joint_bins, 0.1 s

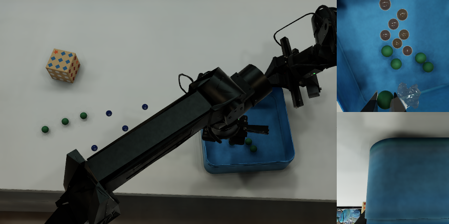R joints -1 137 118 -73 -41 84, 458 -193 56, -5 66 -75, -100 -7 1, 3. L joints -52 142 139 -76 -1 -41, 323 -100 77, 9 -14 -99, -18 -98 13, 15. Camera 26 0 872, 40 3 -91, 2 -100 -2

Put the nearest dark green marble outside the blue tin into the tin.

128 128 128 128 128 128 0 126 134 132 129 128 126 0
